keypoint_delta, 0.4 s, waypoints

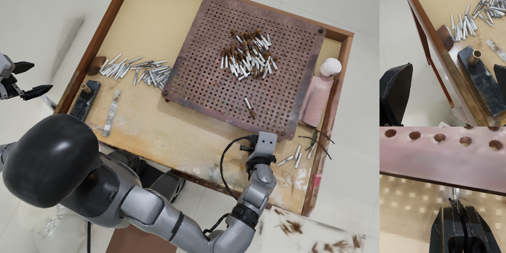R 213 738 135, 12 61 78, 99 1 -16, 4. L -396 610 278, 60 57 56, 69 -1 -72, 80. Camera 749, 1 97 22, 100 -1 0

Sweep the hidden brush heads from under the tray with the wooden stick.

R504500503456503493447503504 L500500500
